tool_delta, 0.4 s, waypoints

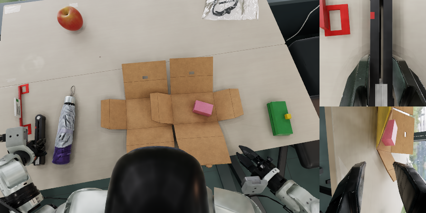R 251 607 50, -54 43 72, -3 -87 50, 33. L -409 658 90, -9 82 57, 99 -1 17, 22. Camera 671, 0 95 31, 100 0 0

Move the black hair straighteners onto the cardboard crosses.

R508551483500500500501 L500500500500500500478
